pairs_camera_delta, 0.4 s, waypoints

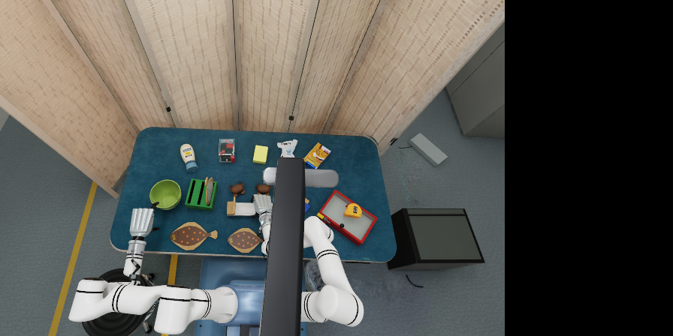R 0 200 1308, -65 34 68, 1 -89 45, 63, tips -32 63 139, -36 140 137, -30 80 72, -46 84 67, -64 89 60. L -409 208 1151, 48 -2 88, -2 -100 -1, 96, tips 35 46 139, 37 158 134, 32 81 71, 49 85 65, 65 90 57. Camera 1297, 2 -45 -89

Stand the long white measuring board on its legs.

R: position x=-5 y=-16 z=-20 rotation rx=-14.0 ry=-5.6 rz=+3.3 grip=-25 index index_x=+0 index_y=+0 index_z=+0 | L: position x=+45 y=-12 z=-10 rotation rx=-7.2 ry=-1.6 rz=+6.7 grip=-18 thumb thumb_x=+0 thumb_y=+8 thumb_z=+0 index index_x=+1 index_y=-9 index_z=+1
